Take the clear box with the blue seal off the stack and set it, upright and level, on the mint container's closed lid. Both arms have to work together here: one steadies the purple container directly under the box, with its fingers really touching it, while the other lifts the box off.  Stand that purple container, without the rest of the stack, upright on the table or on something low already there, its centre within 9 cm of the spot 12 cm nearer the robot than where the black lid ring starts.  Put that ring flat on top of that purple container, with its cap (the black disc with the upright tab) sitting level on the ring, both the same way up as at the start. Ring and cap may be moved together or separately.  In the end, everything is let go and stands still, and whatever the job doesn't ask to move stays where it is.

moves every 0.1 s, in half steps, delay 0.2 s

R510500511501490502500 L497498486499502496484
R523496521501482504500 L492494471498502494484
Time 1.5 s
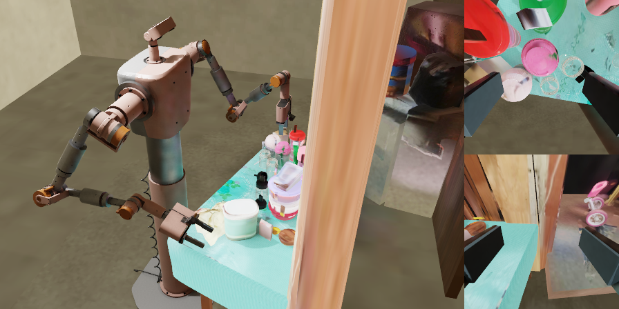C534 R476792536588534467465498406078e330769574 L565791726503600498464500407078e509773754

R549496546502462510500 L482490440494506489481
R569498566501446515500 L475486413491508482484
R580498579499438515500 L467484393488510479480
R587498585497434516500 L463482382487514477484
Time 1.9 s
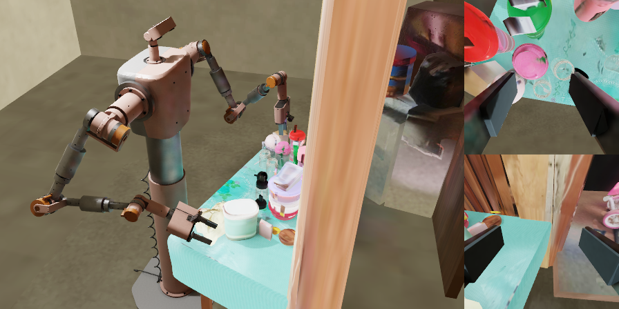C534 R487793548591542496495500400078e340768547 L562789712513599493461499408040e505775749

R587500587496436512500 L461484378487514477481
R591496584498440507500e652494404 L461484378487514477484
R590498582501444504500 L461486378485512476500e481510488
R593496585504448499500 L461488376485512476500e488508496
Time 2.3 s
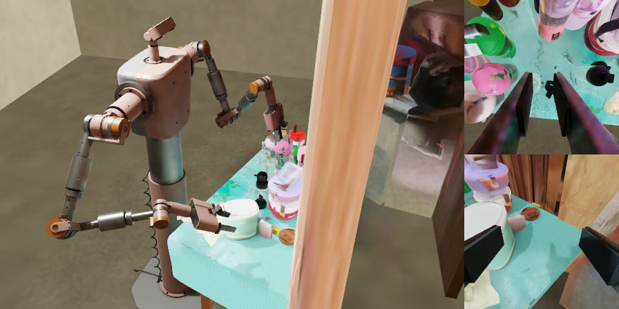C534 R505795566579550535541498409078e367767520 L555786687529594481453497412015e499778742

R594498587508454493500 L461494378488516474500
R592498588511458490500 L463496377486516473500
R590496593519464487500 L464500379485516471500
R588498589522468484500 L469506381485514471500e491506505
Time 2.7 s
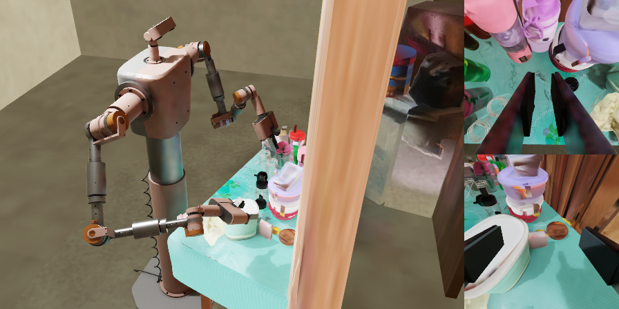C534 R522796582567545559567498426078e391771520 L549785665542586470446497416015e496780740

R578496584524476483500 L482518400487512475500e497504514
R573496577525484487500 L494528419490514478500
R556494567516492492500 L507532449493508486500
R545496552509498497500e543510554 L512532468497504492500
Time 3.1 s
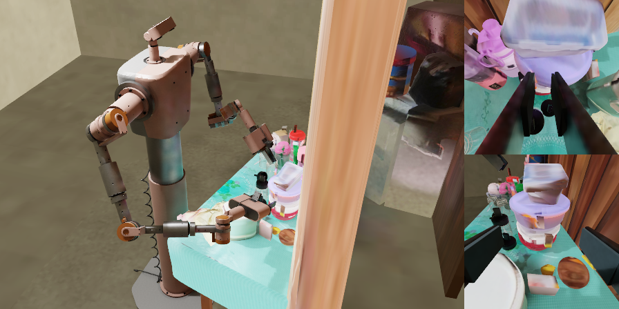C534 R539797602557526578581500441078e413777536 L546788642553572456437499422015e492781740

R535494543e533506543 L512524485
R531492538 L507514491
R522492526 L502504495
R514494514 Le489504493
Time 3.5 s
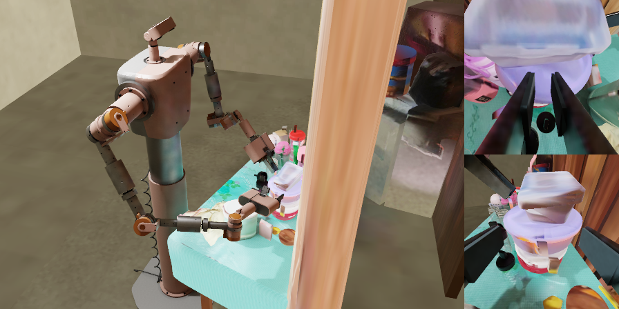C534 R545796611557523579581501441078e420779544 L548793639554571455437500423015e491782741

R506496504 Le489504493
R502496499
R501496497
R500494496
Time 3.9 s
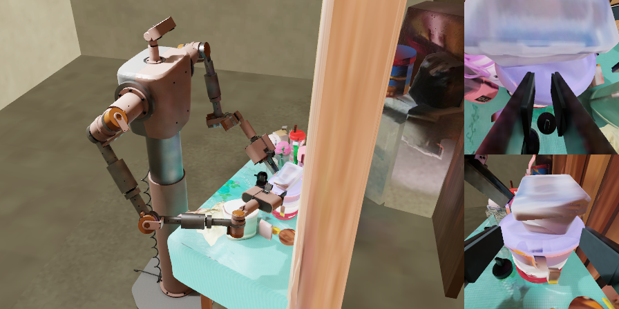C534 R547795613557522579581501441078e423779546 L548793639555571456437500422015e490782741

R499496496
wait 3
R504498500 L501504497
R508498504 L504508494
R510496511 L505514490
R514498514 L506518487
R515498518 L505518492
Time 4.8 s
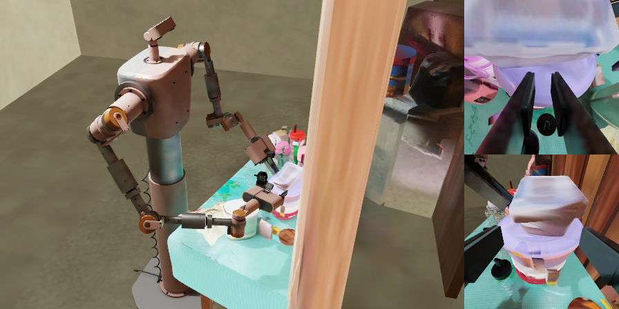C534 R549795614557522579581501441078e425778547 L549795637555571455436500423015e490782741

R516498520 L503518497
R515500522 L502512499
R514500520 L500508500
R509498514 L500506500
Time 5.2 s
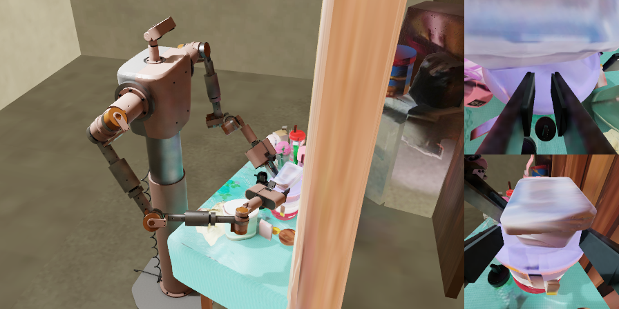C534 R552795617557522579581501441078e427778549 L550797636555570455436500423015e490783741

R507498508 L500504500
R504500505500500500489
R503500501498500501489
R500500500498500501493
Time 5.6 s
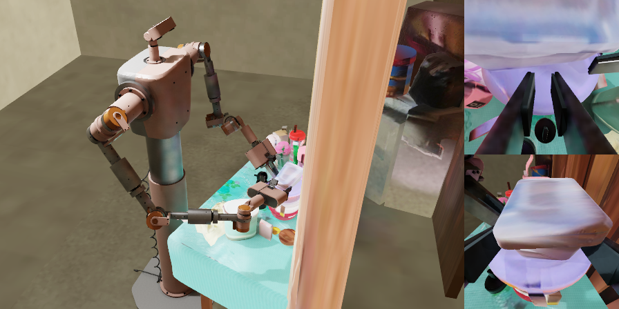C534 R553795620557522579581501441075e429777551 L550797636555570455436500423015e490783741

R500500500500500500493
R500500500500500500493
hold
R499492498500500500505
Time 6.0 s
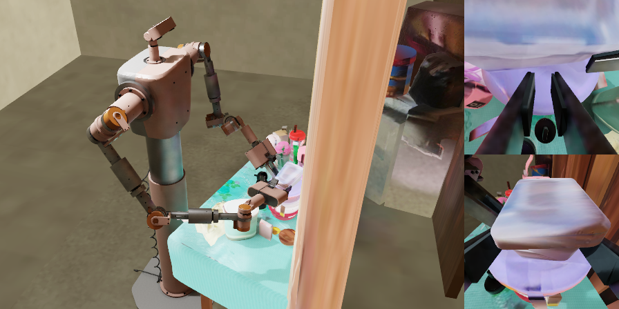C534 R553795620557523579581501441075e429777550 L550797636555570455436500423015e490783741

R499486498
R497474497
R496460495
R493458486499512498500
R485462478499522498500
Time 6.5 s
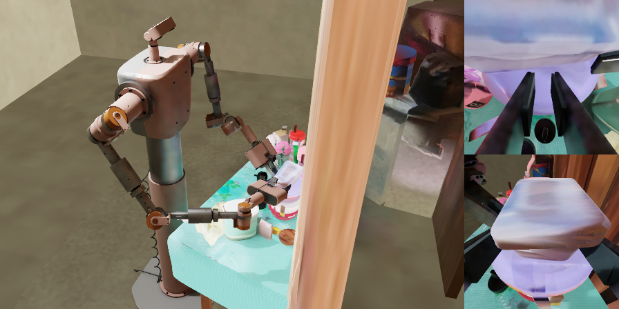C534 R552791620557524579581502441075e427777548 L550797636555570454436500423015e490783740

R464474460499524498500
R446484445499522498500
R432496436497514499500
R425502434497506499500
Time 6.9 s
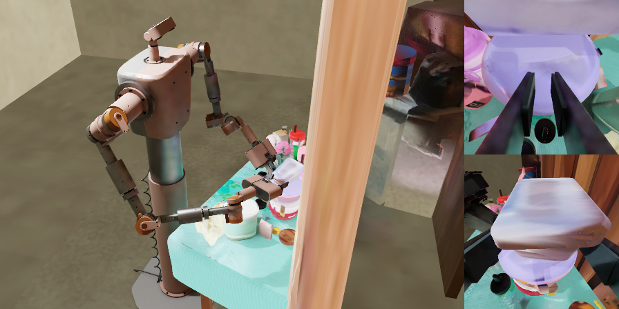C534 R545784611570523568569501428075e414779541 L550797636555570454436500423015e490783740

R420510440500506500500e404508478
R415514444500506500500e396506485
R409522455500510500500
R405530461500514500500
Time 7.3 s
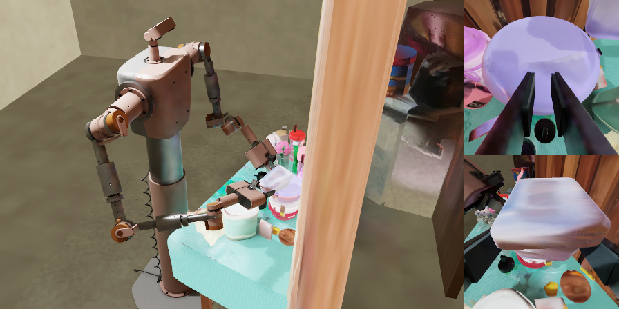C534 R530786600572523565567500425075e396780536 L550797636555570454436500423015e490783740

R403536474500518500500
R403540485501522502500
R408546498501522502500
R412552509501522502500
